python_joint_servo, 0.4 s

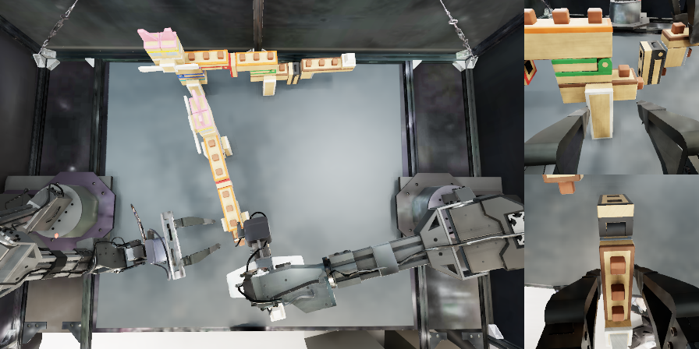R joints 16 24 -13 2 82 92, -136 -26 134, -6 -5 -100, 24 -97 3, 31. L joints -35 17 64 -51 -75 6, -54 102 88, 25 -96 -14, -97 -26 3, 48. Camera 0 0 850, 11 -2 -99, 0 -100 2
right.servo_j([0.271, 0.426, -0.234, 0.036, 1.430, 1.602])
right.gripper.move(0.031)
left.servo_j([-0.617, 0.292, 1.124, -0.884, -1.302, 0.111])
left.gripper.move(0.048)

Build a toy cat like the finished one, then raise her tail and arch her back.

right.servo_j([0.311, 0.476, -0.296, 0.005, 1.421, 1.631])
right.gripper.move(0.000)
left.servo_j([-0.605, 0.332, 1.146, -0.878, -1.310, 0.092])
left.gripper.move(0.049)
